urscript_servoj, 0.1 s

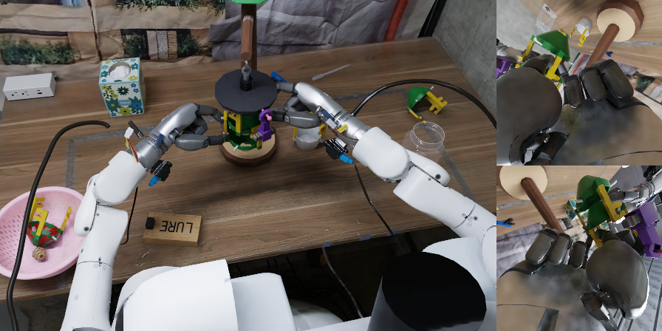R joints -59 -43 -21 -136 -1 -20 -1, 497 14 301, 22 86 -46, -97 25 0, 7, tips -69 -146 229, -69 -162 230, -35 -137 137, -14 -139 133, 0 -145 126. L joints 57 32 4 -102 -2 -21 -31, 490 95 248, -8 -85 -52, 100 -10 0, 7, tips -74 150 211, -74 167 211, -43 145 119, -22 148 117, -5 154 112. Camera -173 166 968, 61 -11 -78, -17 -99 0
servoj([-1.0379, -0.7466, -0.3626, -2.3763, -0.0090, -0.3490, -0.0113]) # right
rq_move(237) # right
set_thumb([-0.069, -0.146, 0.229]) # right
set_index([-0.069, -0.162, 0.230]) # right
set_middle([-0.035, -0.137, 0.137]) # right
set_ring([-0.014, -0.139, 0.133]) # right
set_little([0.000, -0.145, 0.126]) # right
servoj([1.0013, 0.5651, 0.0677, -1.7862, -0.0415, -0.3648, -0.5465]) # left
rq_move(236) # left
set_thumb([-0.074, 0.150, 0.211]) # left
set_index([-0.074, 0.167, 0.211]) # left
set_middle([-0.043, 0.145, 0.119]) # left
set_ring([-0.022, 0.148, 0.117]) # left
set_little([-0.005, 0.154, 0.112]) # left

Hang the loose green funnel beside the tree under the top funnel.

rq_move(255) # right
set_thumb([-0.070, -0.145, 0.229]) # right
set_index([-0.069, -0.162, 0.229]) # right
servoj([0.8437, 0.5793, 0.1367, -1.5916, -0.1332, -0.4927, -0.6912]) # left
rq_move(255) # left
set_index([-0.073, 0.167, 0.211]) # left
set_ring([-0.022, 0.148, 0.118]) # left
